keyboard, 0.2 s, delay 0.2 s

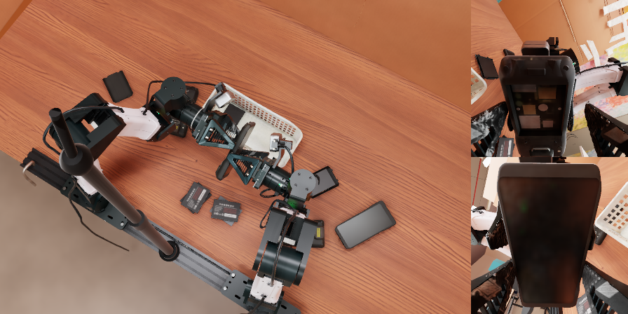R 6 1211 360, -86 0 52, 26 87 42, 70. L 2 1189 389, 84 0 -55, -27 -87 -42, 92. Camera 1394, 0 96 28, 100 0 0

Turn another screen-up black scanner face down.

R> x21
